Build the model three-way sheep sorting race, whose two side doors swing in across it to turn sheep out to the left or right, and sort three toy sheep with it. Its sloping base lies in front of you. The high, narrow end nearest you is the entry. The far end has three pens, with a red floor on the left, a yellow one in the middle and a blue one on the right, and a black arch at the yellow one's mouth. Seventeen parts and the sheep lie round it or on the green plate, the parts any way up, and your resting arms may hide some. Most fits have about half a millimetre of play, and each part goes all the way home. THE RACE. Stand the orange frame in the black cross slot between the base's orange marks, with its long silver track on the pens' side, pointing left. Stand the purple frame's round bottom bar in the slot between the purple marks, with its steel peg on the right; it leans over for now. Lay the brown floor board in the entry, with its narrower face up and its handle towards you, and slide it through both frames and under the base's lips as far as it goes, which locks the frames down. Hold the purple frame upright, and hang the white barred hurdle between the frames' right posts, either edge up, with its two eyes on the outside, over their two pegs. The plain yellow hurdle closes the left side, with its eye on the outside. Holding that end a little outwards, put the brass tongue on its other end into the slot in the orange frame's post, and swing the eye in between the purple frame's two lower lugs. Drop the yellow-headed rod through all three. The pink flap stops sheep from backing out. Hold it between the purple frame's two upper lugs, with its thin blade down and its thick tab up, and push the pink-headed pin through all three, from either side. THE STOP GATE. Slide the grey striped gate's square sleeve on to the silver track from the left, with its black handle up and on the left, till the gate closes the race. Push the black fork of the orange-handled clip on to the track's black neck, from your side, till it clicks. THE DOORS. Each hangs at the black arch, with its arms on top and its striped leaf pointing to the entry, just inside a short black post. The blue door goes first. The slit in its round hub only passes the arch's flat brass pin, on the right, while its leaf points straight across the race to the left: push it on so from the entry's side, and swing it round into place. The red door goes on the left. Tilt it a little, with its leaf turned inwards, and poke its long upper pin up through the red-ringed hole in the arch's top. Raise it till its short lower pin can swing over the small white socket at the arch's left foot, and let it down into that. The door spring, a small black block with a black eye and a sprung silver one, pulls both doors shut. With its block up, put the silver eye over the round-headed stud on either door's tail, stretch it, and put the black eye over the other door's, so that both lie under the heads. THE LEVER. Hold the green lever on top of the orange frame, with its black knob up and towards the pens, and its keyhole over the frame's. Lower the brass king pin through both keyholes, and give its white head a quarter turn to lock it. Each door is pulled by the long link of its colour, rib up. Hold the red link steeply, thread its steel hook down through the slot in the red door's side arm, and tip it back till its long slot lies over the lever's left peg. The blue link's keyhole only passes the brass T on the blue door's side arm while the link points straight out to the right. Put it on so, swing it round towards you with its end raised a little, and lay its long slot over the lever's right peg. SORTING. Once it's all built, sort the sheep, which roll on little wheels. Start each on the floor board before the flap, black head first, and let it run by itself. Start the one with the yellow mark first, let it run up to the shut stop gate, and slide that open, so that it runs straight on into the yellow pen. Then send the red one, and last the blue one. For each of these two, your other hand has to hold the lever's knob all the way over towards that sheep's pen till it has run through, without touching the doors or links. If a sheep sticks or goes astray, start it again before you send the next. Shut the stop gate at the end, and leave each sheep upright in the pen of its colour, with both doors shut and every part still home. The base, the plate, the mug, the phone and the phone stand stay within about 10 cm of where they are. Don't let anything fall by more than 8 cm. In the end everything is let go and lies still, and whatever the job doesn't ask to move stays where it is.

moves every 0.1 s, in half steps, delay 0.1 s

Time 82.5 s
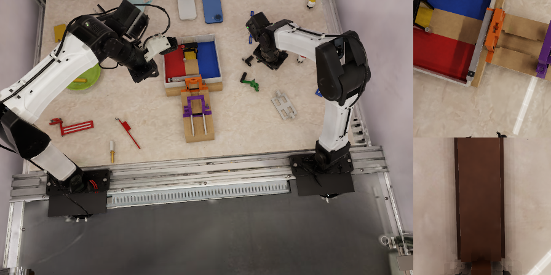C574 R560728389525593528575500434020 L463682352533593517544501410021

R500500500500500500490
R500498500500500502490
R500498500500500502489
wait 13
R497476495498500502490 L522516490490500486500
R497454493 L547534478480500474500
R497450495496500501490 L547536478480500474500
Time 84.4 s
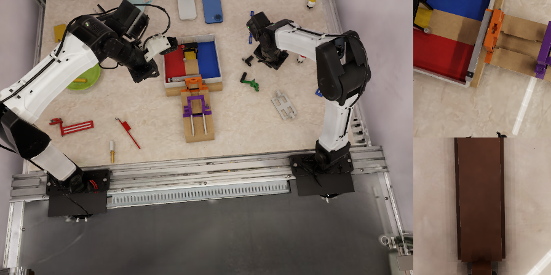C574 R560728389525593528575500434012 L465683352536592514544497410021

R487424502505500507490 L546544474475500471500
R479402514514498515490 L544540473473500469500
R478392520521500518490 L540540471473500469500
R474380522528498524490 L534540468469500470500
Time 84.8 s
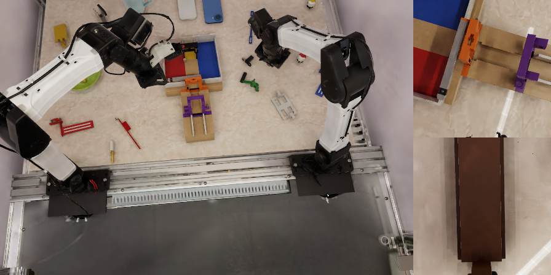C574 R559722388522594527575501434012 L469688348545589505543483411021

R472378521532498526490 L534536468469500468500
R473388515530498526490 L532532467469500470500
R474390507531496528490 L530536461465500469500
R473394501531496530490 L528536456463500467500
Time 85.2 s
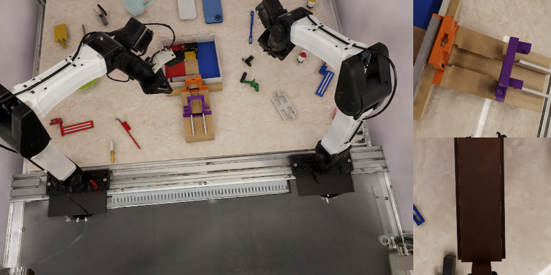C574 R557706389510592538575518436012 L472694344555583493541465416021

R475414502527496527490 L526530460467500470500
R463418493527494527490 L519528461467500471500
R449422489525492529490 L517522461467500471500
R442426481523490529490 L514522460466500473500
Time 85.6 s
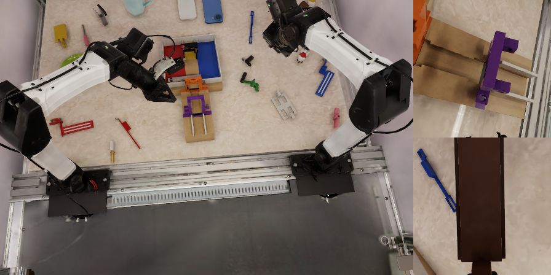C574 R554693386497587549573535441012 L475700338565573480536447424021

R427428474521488528490 L508522455466502473500
R416432468519486528490 L508518455466502473500
R411442463517486528490 L509514453467502471500
R429456477512490523490 L508506465474502477500
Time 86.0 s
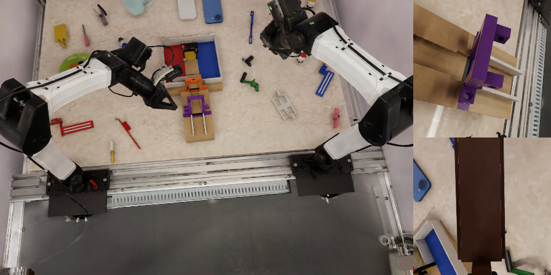C574 R545685380484583554573547450012 L475704332572563470531432433021

R432462473510490522490 L505504462474502477500
R430460471508490522490 L503502462472502476500
R418456458508488522490 L497506453468502476500
R427460466509490520490 L497502461473502479500
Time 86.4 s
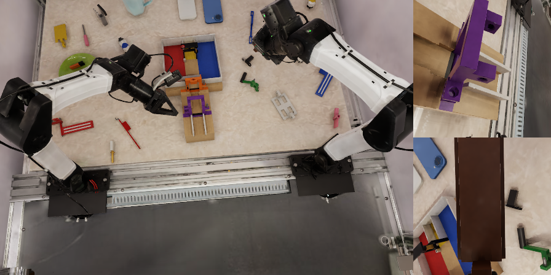C574 R538682375477581553573551455012 L476705328576554465526424440021

R432460463507490520490 L495502460473502479500
R434462461507490520490 L493502460473502479500
R424460449504486521490 L486506453469504480500
R433462457505488519490 L489504461474504485500
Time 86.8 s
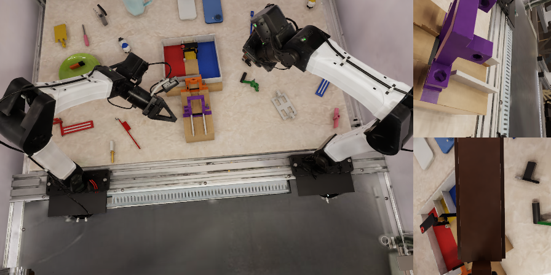C574 R529680368469580551574554460012 L474707323580545459521416450021

R435466454503490519490 L495498475482502487500
R438466452501490518490 L497494483488502490500
R428466440501488518490 L497494485491502492500
R440466450501490516490 L496494487493502493500
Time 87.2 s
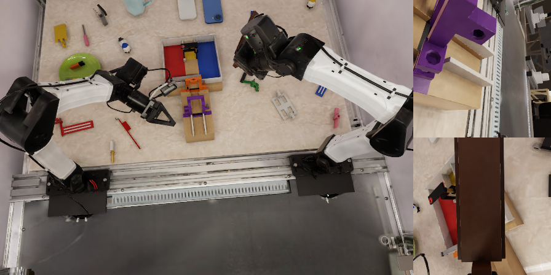C574 R520679358460579546575557466012 L474707321581539456518412455021

R442466449499490516490 L496496487493502495500
R445464445499490516490 L496498487495502495500
R437462432497488516490 L498498491
R445462443499490516490 L499498496
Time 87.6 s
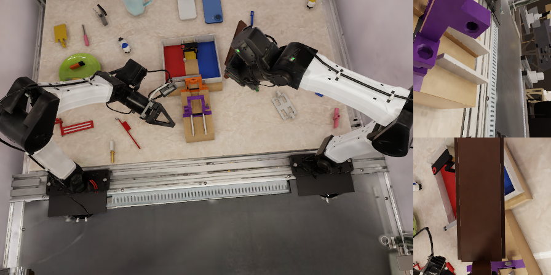C574 R514679350456579542575558470012 L474707320581536455516411457021

R450460442497490516490
R452458442497490516490
R444456427497488518490
R450454438499490516490
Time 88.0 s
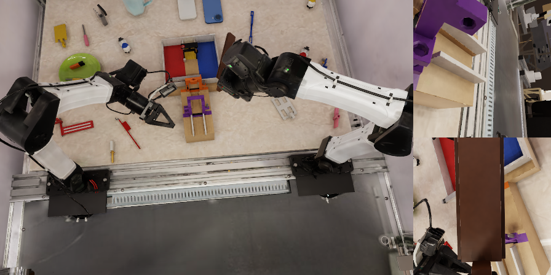C574 R507679339451580535577558474012 L474707319582535454515410458021

R453452436497490518490
R455452437495490517490
R451452422495488517490
R457454435495490515490
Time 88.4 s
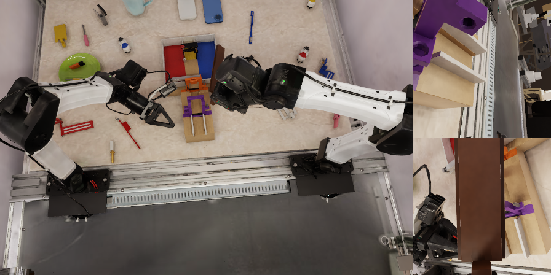C574 R503678328448580529578559478012 L474707319582535454515410458021

R460456432495490515490
R464458430494490513490
R463460416492488513490
R466462431494490511490
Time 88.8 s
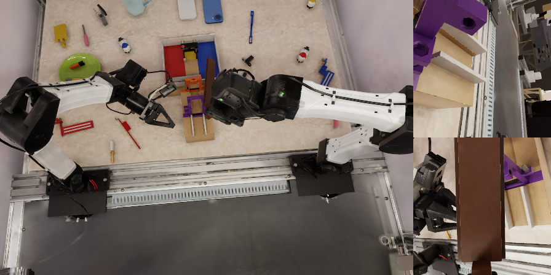C574 R500677319445580523579559482012 L474707319582535454515410458021

R468464431492490511490
R473468428492492509490
R470472409491488506490
R471474424493490507490
